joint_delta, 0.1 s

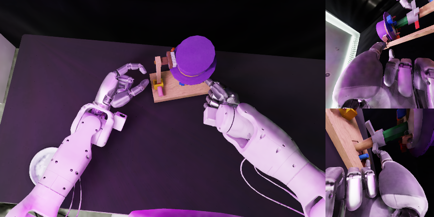R joints 63 -31 8 76 8 -43 -14, 582 -46 80, 57 79 -21, -15 36 92, 35, tips -49 -73 200, -45 -117 200, -24 -78 97, -4 -79 90, 16 -86 80. L joints 24 -34 58 81 -61 -6 18, 530 134 189, 33 -94 8, 93 31 -17, 21, tips -42 85 193, -41 113 193, -24 82 99, -5 83 92, 16 87 82. Camera 238 50 953, 26 3 -97, 11 -99 0

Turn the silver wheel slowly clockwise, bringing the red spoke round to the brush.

R495494501515501491504502t500500500i500500500 L500500500500500500500502t500501500m500500500r500500500
